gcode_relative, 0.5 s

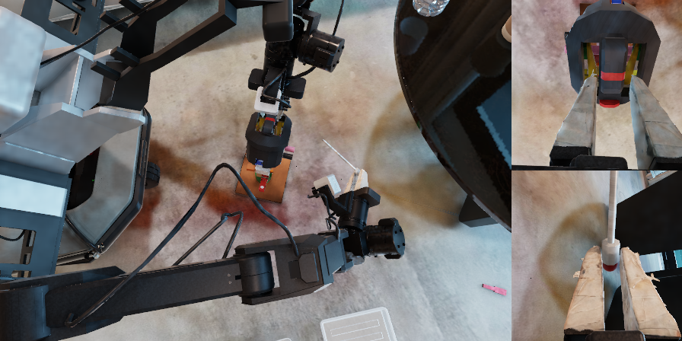R 538 -50 223, 29 92 -27, 55 7 83, 12. L 331 59 331, -7 -32 -94, -97 23 0, 29. Camera 298 -308 987, 0 33 -94, 100 0 0

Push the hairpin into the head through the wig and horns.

T1 G91 G1 X-24.2 Y22.1 Z33.3 A0.3 B-27.6 C12.2 S0.0
T2 G91 G1 X0.0 Y0.0 Z0.0 A0.0 B0.0 C0.0 S27.6
